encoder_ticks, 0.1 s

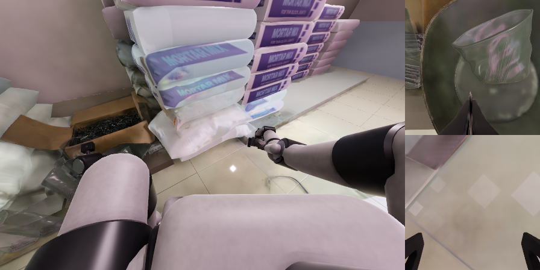R joints -30 -1 28 -40 -10 49 -4, 590 -329 81, 33 -11 -94, -30 -95 0, 89. L joints 12 8 54 -120 -31 67 -55, 376 571 218, 56 31 -77, 47 -88 -2, 2. Torso joints 19. Base. Camera 66 61 738, 71 0 -71, 0 -100 -1
1707,2033,2372,1591,1934,2604,2007,89,2180,2137,2666,681,1700,2809,1418,2,19,0,0,2048

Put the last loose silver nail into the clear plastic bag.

1707,2033,2372,1591,1934,2604,2007,89,2142,2104,2656,706,1691,2809,1479,0,19,0,0,2048
